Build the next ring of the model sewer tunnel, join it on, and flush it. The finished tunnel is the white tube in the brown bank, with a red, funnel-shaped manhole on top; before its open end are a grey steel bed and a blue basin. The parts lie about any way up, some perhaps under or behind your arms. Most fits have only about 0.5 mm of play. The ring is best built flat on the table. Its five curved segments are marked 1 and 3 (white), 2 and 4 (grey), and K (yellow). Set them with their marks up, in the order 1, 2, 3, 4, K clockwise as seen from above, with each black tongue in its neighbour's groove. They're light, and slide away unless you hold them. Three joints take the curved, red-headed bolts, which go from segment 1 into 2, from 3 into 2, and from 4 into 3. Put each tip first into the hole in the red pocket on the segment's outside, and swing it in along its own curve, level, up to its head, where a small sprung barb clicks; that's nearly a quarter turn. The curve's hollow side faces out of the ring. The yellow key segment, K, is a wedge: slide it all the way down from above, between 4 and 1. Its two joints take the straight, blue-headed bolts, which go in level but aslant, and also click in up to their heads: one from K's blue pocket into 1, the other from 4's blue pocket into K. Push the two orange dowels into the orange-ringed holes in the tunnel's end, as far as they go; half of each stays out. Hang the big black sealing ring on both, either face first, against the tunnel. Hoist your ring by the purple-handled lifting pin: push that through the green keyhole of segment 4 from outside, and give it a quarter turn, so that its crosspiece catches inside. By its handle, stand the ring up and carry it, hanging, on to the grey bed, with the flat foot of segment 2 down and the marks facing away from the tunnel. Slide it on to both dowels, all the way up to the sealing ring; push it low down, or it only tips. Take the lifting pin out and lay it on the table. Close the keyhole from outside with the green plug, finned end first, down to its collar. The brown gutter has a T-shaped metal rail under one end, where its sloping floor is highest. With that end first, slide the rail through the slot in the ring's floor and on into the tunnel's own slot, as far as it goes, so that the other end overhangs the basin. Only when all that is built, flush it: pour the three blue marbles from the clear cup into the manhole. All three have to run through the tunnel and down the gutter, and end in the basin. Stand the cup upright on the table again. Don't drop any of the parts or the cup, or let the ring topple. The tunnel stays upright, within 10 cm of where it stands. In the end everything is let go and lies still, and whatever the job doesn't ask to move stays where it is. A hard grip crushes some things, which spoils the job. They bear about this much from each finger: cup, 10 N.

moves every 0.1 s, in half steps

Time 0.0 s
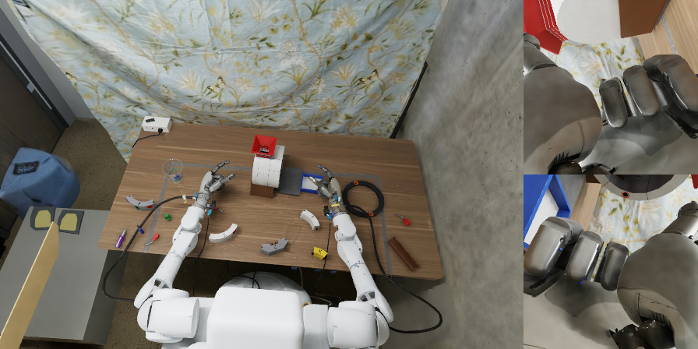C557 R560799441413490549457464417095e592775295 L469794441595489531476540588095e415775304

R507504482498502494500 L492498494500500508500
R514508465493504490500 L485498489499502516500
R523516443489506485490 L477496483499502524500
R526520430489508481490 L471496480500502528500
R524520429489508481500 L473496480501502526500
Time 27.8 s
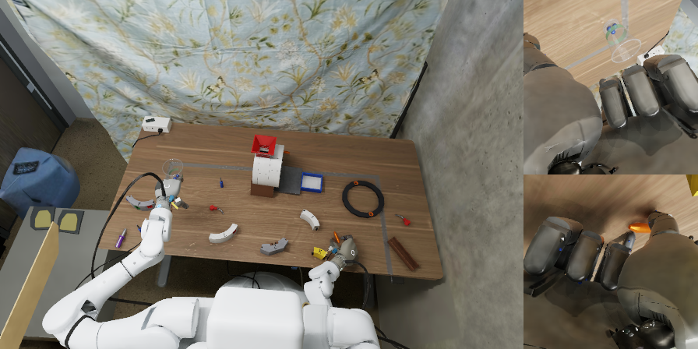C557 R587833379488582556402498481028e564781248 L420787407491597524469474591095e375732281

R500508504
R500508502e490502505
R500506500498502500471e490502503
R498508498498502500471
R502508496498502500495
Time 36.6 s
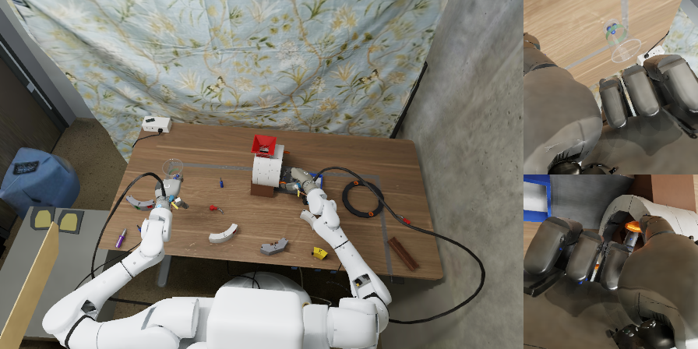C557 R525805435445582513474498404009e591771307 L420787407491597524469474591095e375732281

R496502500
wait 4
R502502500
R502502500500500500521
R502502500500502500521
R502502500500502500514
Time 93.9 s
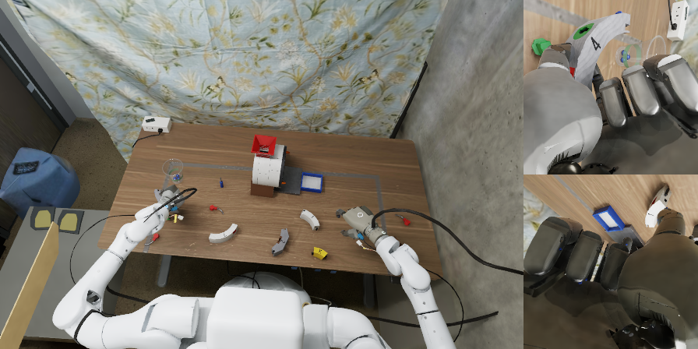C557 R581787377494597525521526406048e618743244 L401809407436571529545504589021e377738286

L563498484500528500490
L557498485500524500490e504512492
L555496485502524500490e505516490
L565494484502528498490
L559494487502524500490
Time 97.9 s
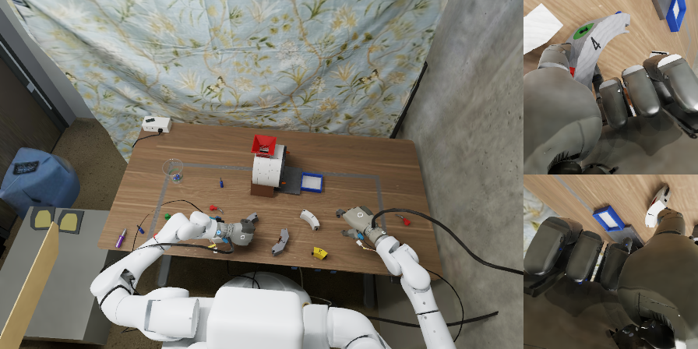C557 R581787377494597525521526406049e618743244 L483823385508571570599503485021e389753307

hold
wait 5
L500504500
L500508500
L500512498
L500516496
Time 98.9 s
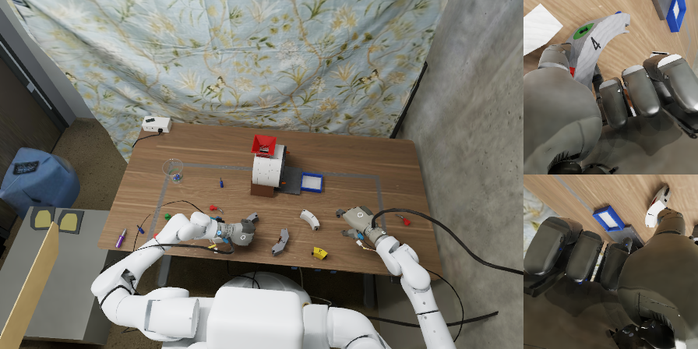C557 R581787377494597525521526406049e618743244 L484824385508571570599503485021e389753307

L500514496
L500514496
L500512496
L500508496
L502504496
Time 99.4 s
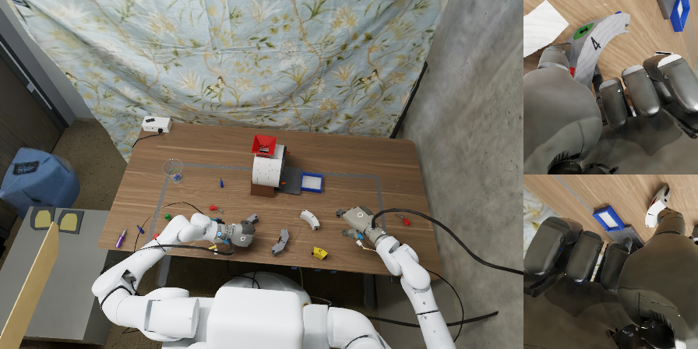C557 R581787377494597525521526406049e618743244 L483826385508571570599503485021e390754307

hold
hold
hold
L500502498500500502518
L500502498500500502518
L500500500500500500515
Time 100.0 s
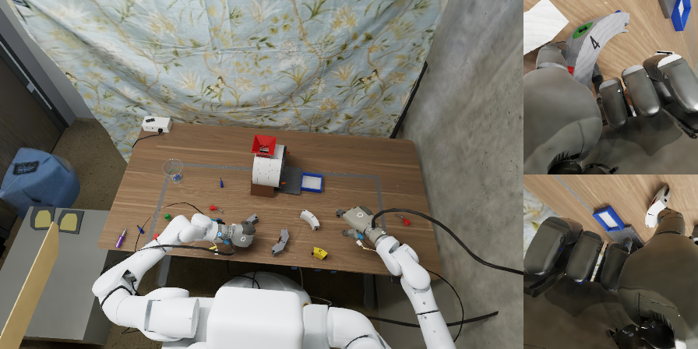C557 R581787377494597525521526406049e618743244 L484827385508571570599504485031e390754307

hold
hold
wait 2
L500492496
L500482492
L499458480502500500505
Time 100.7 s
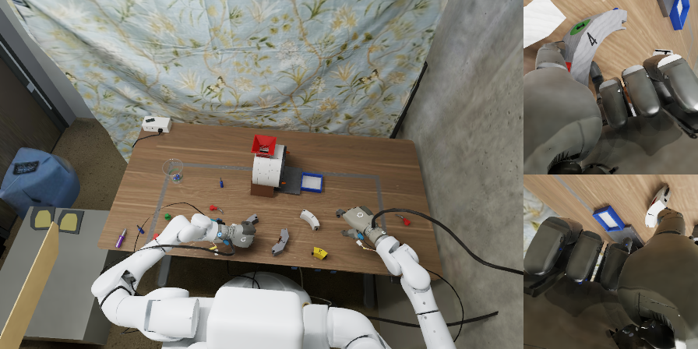C557 R581787377494597525521526406049e618743244 L484824383508571570599503486033e389753306

L494440472502500500505
L495458480
L496484496
hold
hold
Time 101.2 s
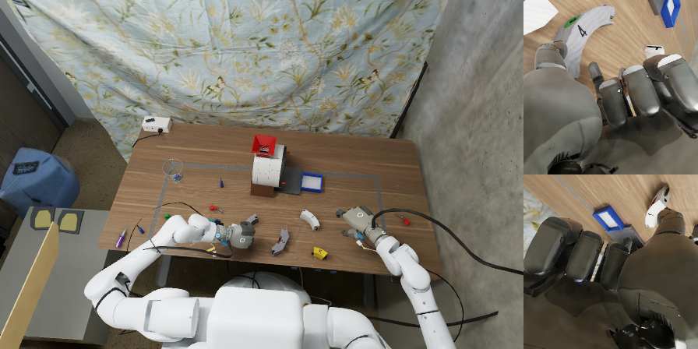C557 R581787377494597525521526406049e618743244 L483818380508571570599503485036e386750304

hold
L496498500496494496500
L492498498492490492500
L482500501487480487500
L476500501485474483500
L472502500483470483500
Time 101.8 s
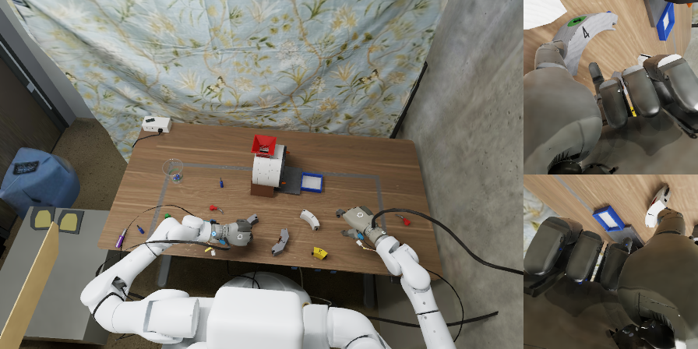C557 R581787377494597525521526406049e618743244 L481816380507577564600491500036e385750300

L472504498481470483500
L472504498481470481500
L472504500481470481500
L472506498481470483500
L472504498481470483500
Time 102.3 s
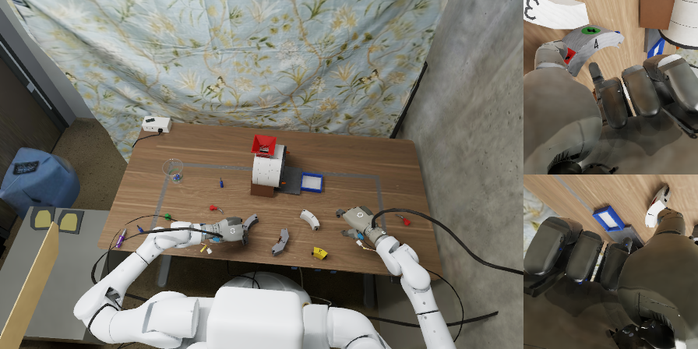C557 R581787377494597525521526406049e618743244 L476816379506585552593477528036e383750291

L474502495481472481500
L474504497481472481500
L474504497481470481500
L476504497481470481500
L476504495481470481500
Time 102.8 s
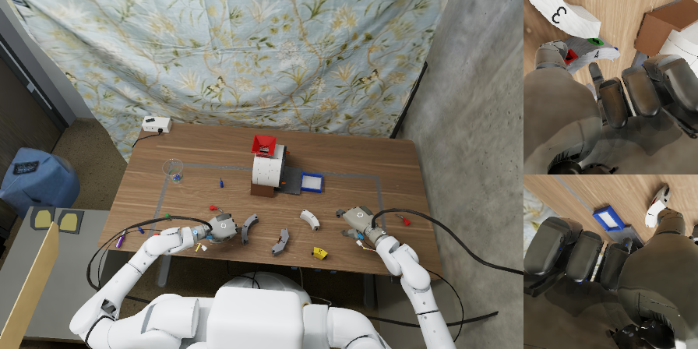C557 R581787377494597525521526406049e618743244 L471815379510592539578469554036e383751282

L476504495481470481500e500498460
L476502495481470481505e500498460
L474504495481472483505
L474504495481470481500
L476502495483470481500
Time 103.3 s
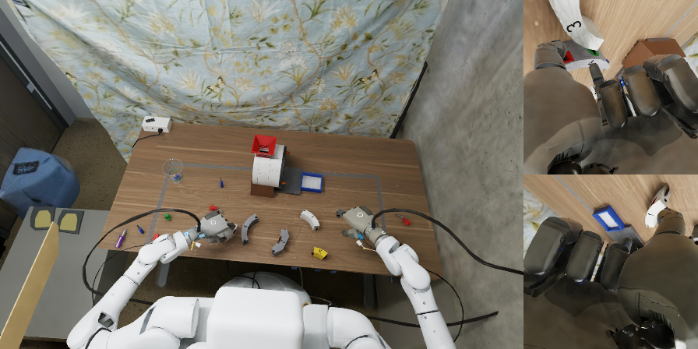C557 R581787377494597525521526406049e618743244 L466815379518595527556468576040e384752273

L476502495481470481500
L478500495481472481500
L478500497483472481500
L478500495483470481500
L478500495481470479500
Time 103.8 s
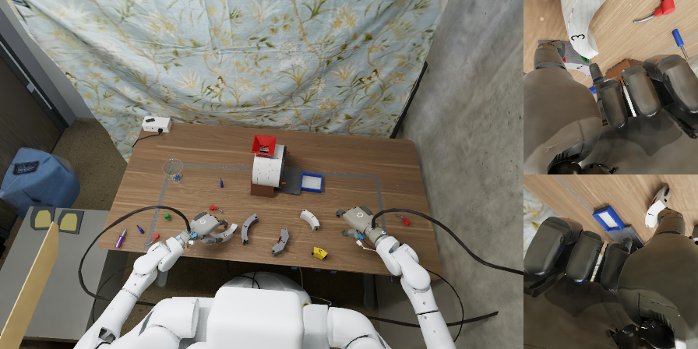C557 R581787377494597525521526406049e618743244 L461814378529594517529474592040e388754263

L480500495481470479500
L478500497481472481500
L480498495481472481500
L486498497489482489500
L490498497491484490500
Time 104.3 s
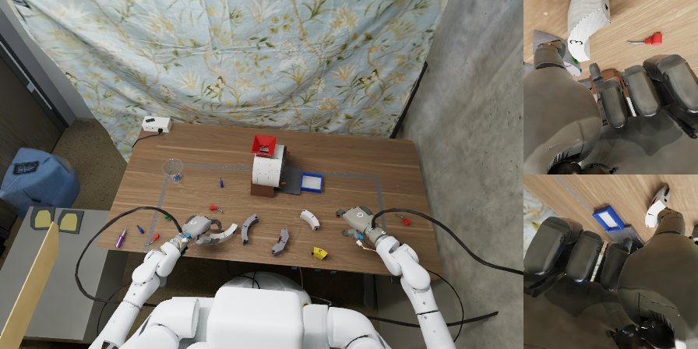C557 R581787377494597525521526406049e618743244 L456814377539591512506485599040e392757255

L488498499489482487500
L486498499489482487500
L486500499489482489500
L486498499487480487500
L488498497487480487500
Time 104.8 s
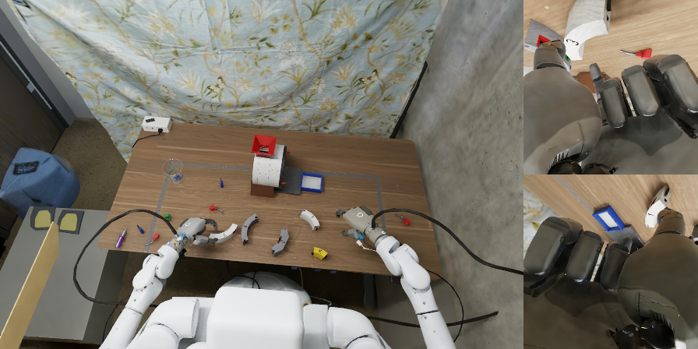C557 R581787377494597525521526406049e618743244 L453813377548587509489496599040e395758250

L492498498494488492500
hold
hold
hold
L504510502
L508522504
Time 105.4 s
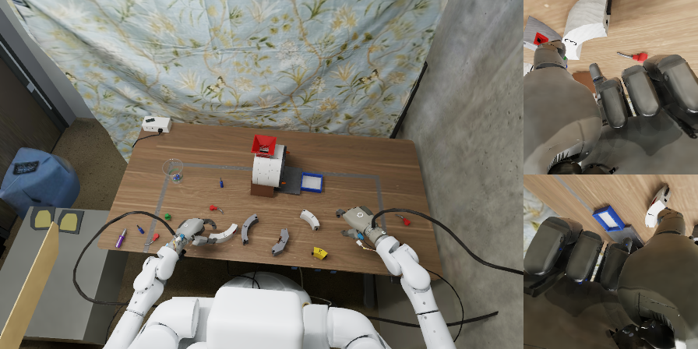C557 R581787377494597525521526406049e618743244 L453814377549586510485498599040e397759249

L514536503
L516538503
L516534503
L510520503
L508516502
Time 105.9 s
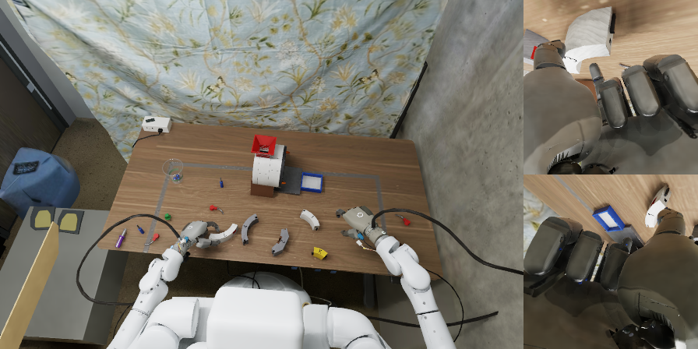C557 R581787377494597525521526406049e618743244 L455821377549586509485498599040e398761251

L508516504
L508518502
L508516502
L506510502
L506510502
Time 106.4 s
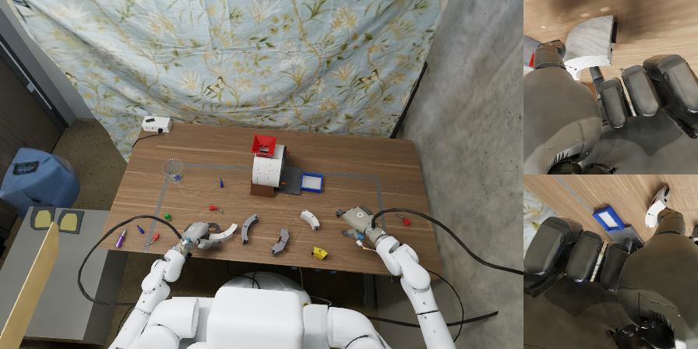C557 R581787377494597525521526406049e618743244 L456825378549586509485498599040e399763252

L506512502
L506512502
L506508502
L504502502
hold
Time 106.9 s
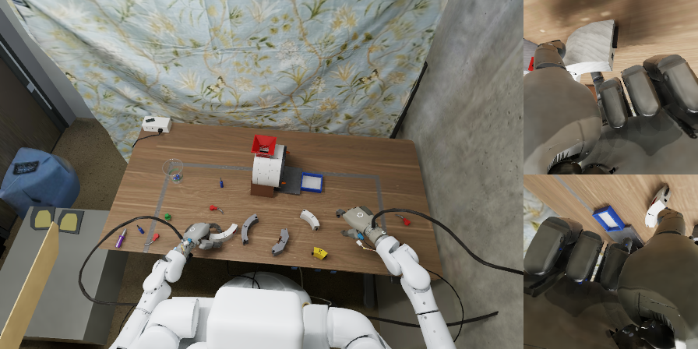C557 R581787377494597525521526406049e618743244 L457827378549586509485498599040e400763253

hold
hold
L502500500500502500460
L502500500500502500460
L500502500500500500483
L500500500500500500482
L500500500500500500482
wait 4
L500490500
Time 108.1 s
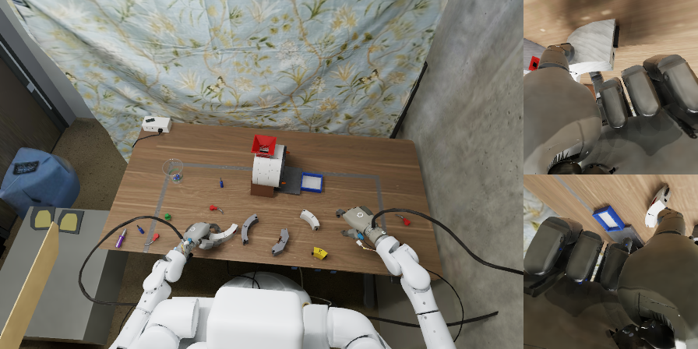C557 R581787377494597525521526406049e618743244 L457826378550586509485498599021e400763253

L500478500
L500448500
L498424502
L504412500502504502490
L508412498502508502490
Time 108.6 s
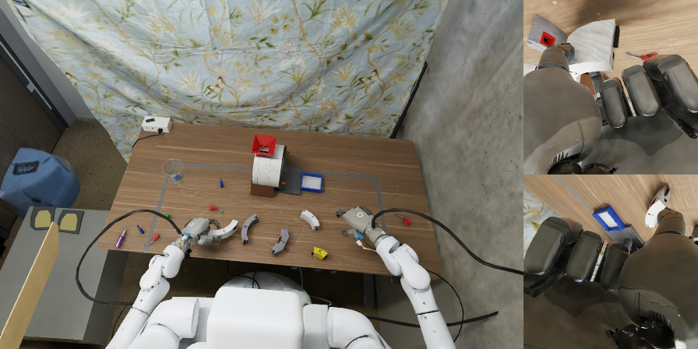C557 R581787377494597525521526406049e618743244 L458813377550586507487499599021e397761252

L528440490502520502490
L541470486504530502490
L551490483502536500490
L553496483500538500490
L555498485502538502490
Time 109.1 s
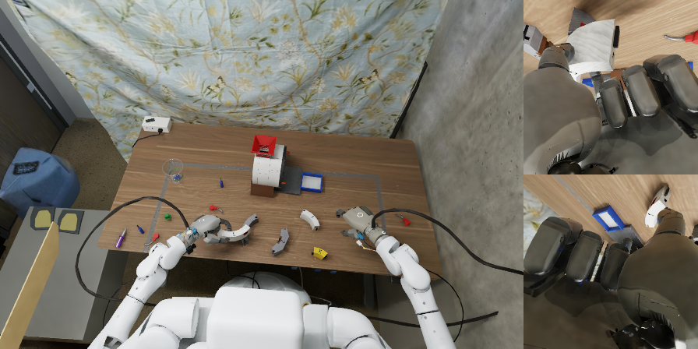C557 R581787377494597525521526406049e618743244 L470807372550587494515499599021e392758260

L557496487502538502490
L559496485502538500490
L557494487502538502490
L557496487502538502490
L555494489502536500490
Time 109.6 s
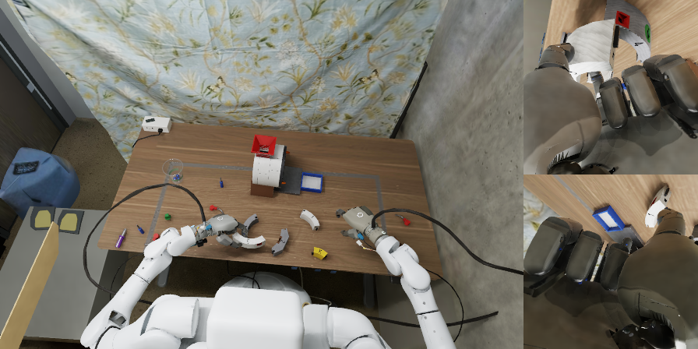C557 R581787377494597525521526406049e618743244 L484808367544587478546499589021e389759277

L538494496502522500490
L530494498502518500490
L530498494502520500490
L532498494502518500490
L520494501502510498490
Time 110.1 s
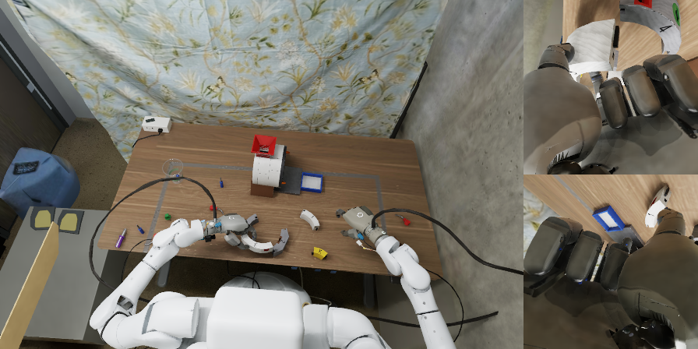C557 R581787377494597525521526406049e618743244 L491808365540587472560499580021e391761287

L510502501
L502512504
L502514502
L502512502
L504512502
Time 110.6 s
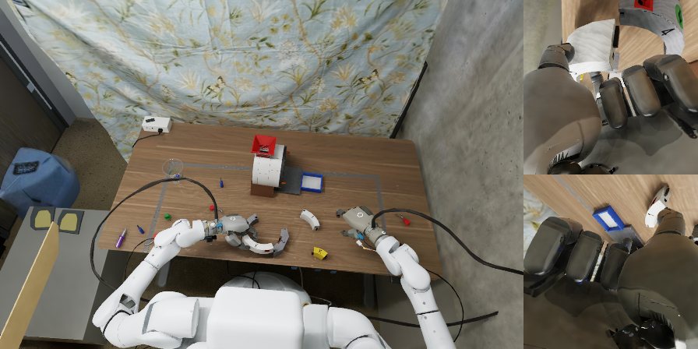C557 R581787377494597525521526406049e618743244 L492811365540587472561498579021e392762289

L504512500
L502506500
hold
hold
L504498502
L504498502
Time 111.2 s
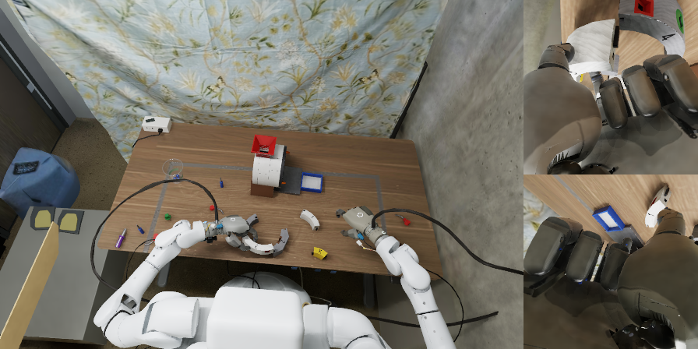C557 R581787377494597525521526406049e618743244 L492813365540587472561498579021e393763289

hold
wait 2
L500504500
L500510500500502498490
L500514498
L500516500
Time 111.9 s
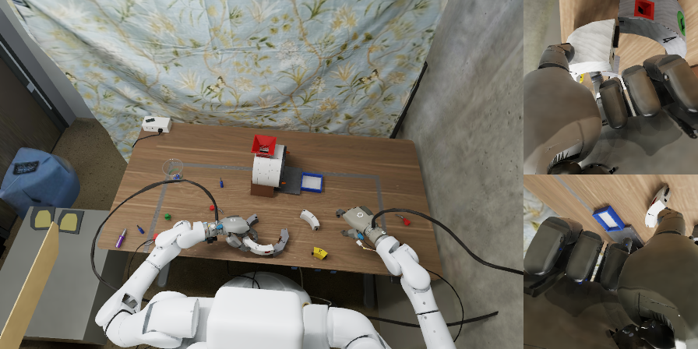C557 R581787377494597525521526406049e618743244 L492814365541587471561497579021e393764289

L500514500
L500514500
L500516500
L502520500
L502524500
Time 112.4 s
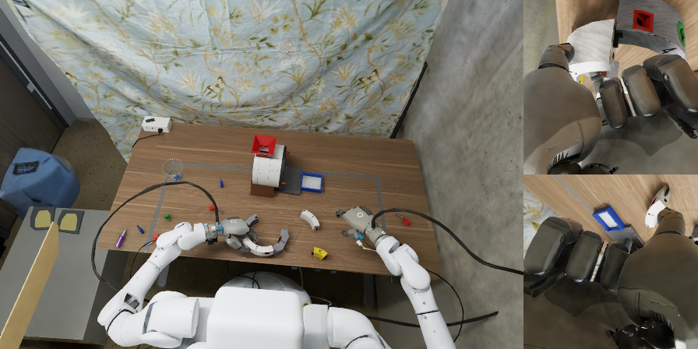C557 R581787377494597525521526406049e618743244 L492818365541587471561497579021e395765290

L500528500
L500518500
L500516500
L502516500
L502520498
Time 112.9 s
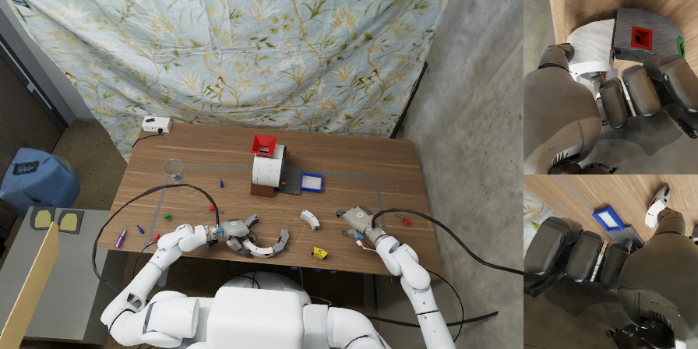C557 R581787377494597525521526406049e618743244 L492823365540587471561497579021e396766290

L502510498
L500510500
L500512500
L500512500
L502508500
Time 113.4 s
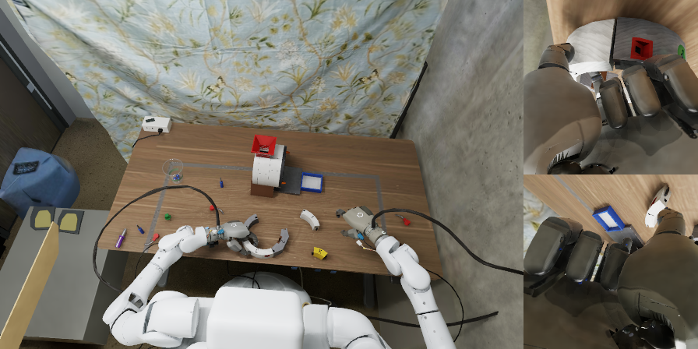C557 R581787377494597525521526406049e618743244 L492826365541587471561497579021e397767291

L502506502
L502504504
L502504504
L500502504
hold
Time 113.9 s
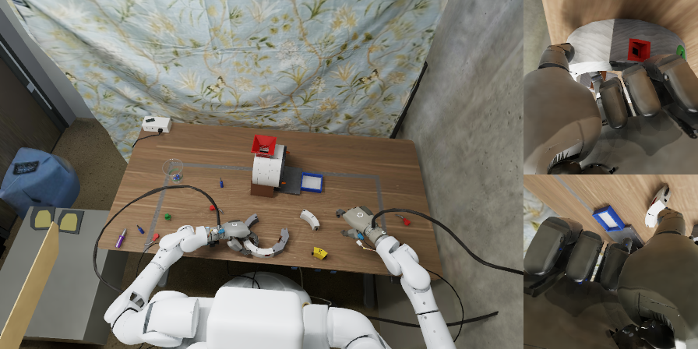C557 R581787377494597525521526406049e618743244 L492826365541587471561497579021e398768291

hold
hold
L498502500500500500518
L498502500500500500518
L500502500500500500515
hold
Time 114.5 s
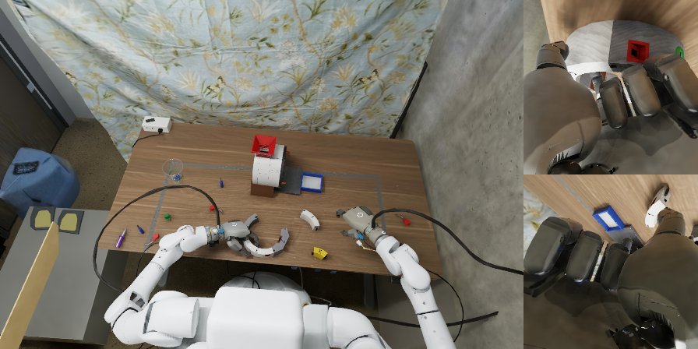C557 R581787377494597525521526406049e618743244 L492827366541587471561497579032e398767291

hold
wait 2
L498492500
L494482502
L486456509500500500505
L479438513500500502505
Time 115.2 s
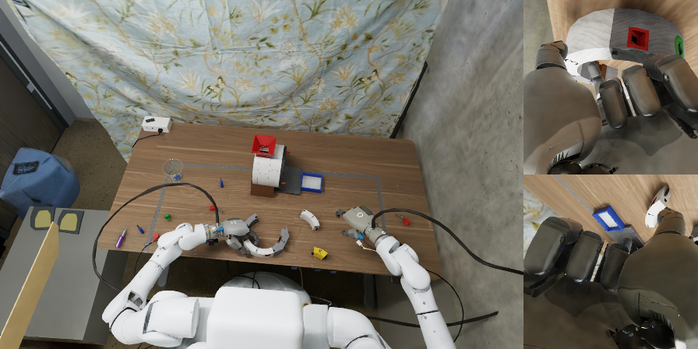C557 R581787377494597525521526406049e618743244 L491821366541586470562497579035e396766292

L483456511
L492484504
hold
hold
hold
hold
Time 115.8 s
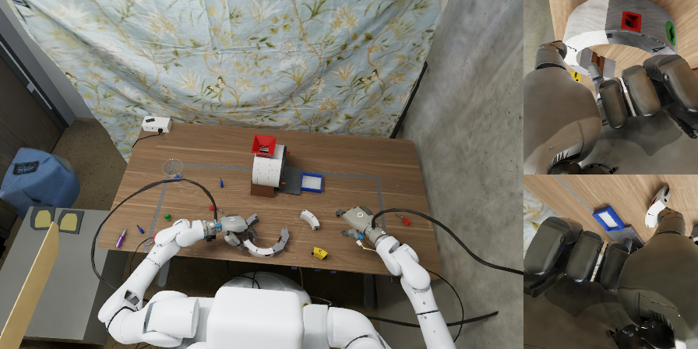C557 R581787377494597525521526406049e618743244 L490817367541587471562497579036e394764292

hold
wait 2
L485500515498494500500
L470502530498490498500
L454504545496486500500
L447504553496482500500
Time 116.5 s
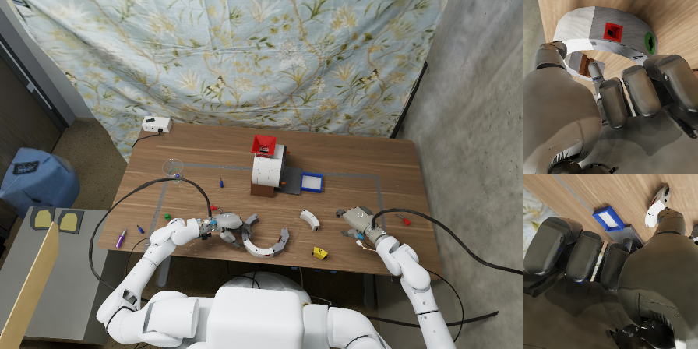C557 R581787377494597525521526406049e618743244 L485818371543586471557499582036e394763292

L445502559496482500500
L445502557496482500500
L445502557496482502500
L447500557496482500500
L447500559496482500500
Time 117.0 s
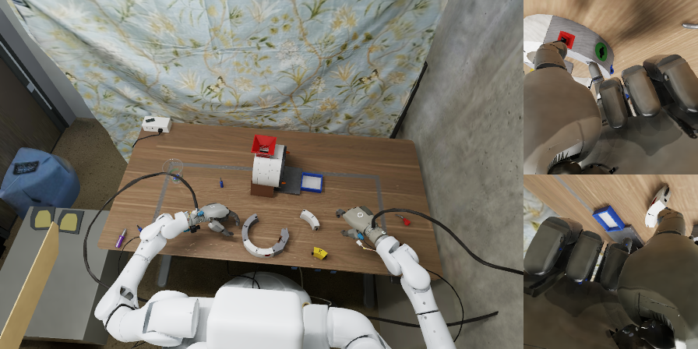C557 R581787377494597525521526406049e618743244 L471818386547585475543503590036e392762294

L445500559496482500500
L447498557496482500500
L445500557496482500500
L445500559496482500500
L447500559496484500500
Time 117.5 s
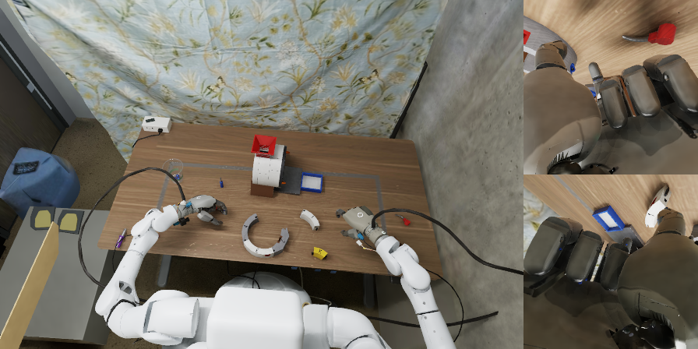C557 R581787377494597525521526406049e618743244 L458819399550584479529507596036e392761298

L449496559498484500500
L449496559498482500500
L453498553496484500500
L470498536498490500500
L478496531500492498496
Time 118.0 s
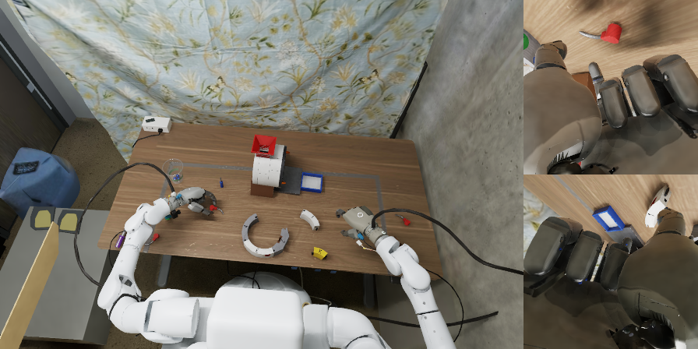C557 R581787377494597525521526406049e618743244 L447819410552583483517510598036e393760303

L480498529498492498500
L478500527498490500500
L485498523498492500500
L489498517
L489498517500496498500
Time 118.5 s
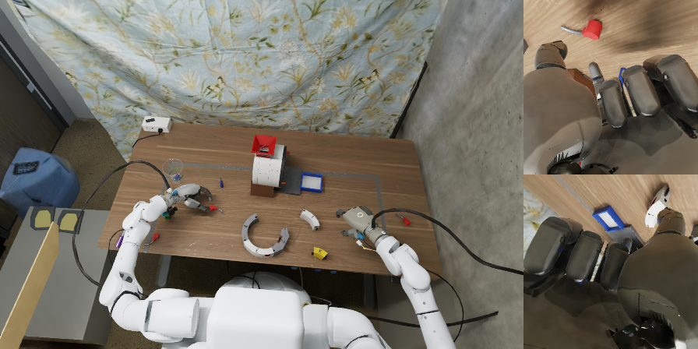C557 R581787377494597525521526406049e618743244 L442819415553583484511511599035e394760305

L491498515
L493500512500496500500
L495498514
L495498512500498500500
L498498508
